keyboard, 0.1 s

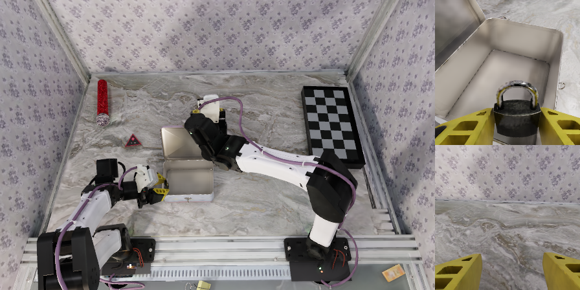R -37 717 540, -10 32 94, 100 2 9, 46. L -179 870 357, 87 41 29, 34 -6 -94, 31. Camera 952, -1 86 51, 100 1 0

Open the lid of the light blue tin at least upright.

R> d12 w7 k1 e1 x1 L> d1 r6 x6
